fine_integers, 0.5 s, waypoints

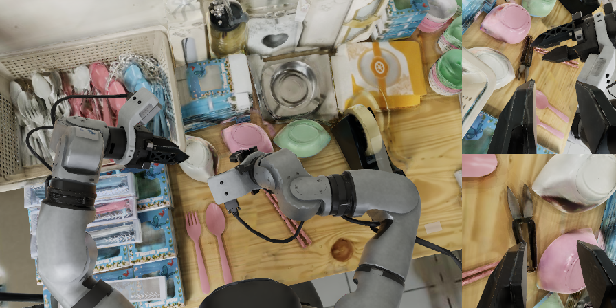R 294 -27 67, 29 31 -90, 90 22 37, 40. L 318 74 175, -9 -78 -63, -67 -42 62, 32. Camera 106 23 907, 25 -5 -97, -18 -98 0
29437,-2674,6747,18063,24212,6714,4021,31776,7350,17463,20946,-8570,2935,3226

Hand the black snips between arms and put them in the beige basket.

29545,-2984,4964,18439,25987,3145,4132,31806,7491,17477,20962,-8531,2948,3148
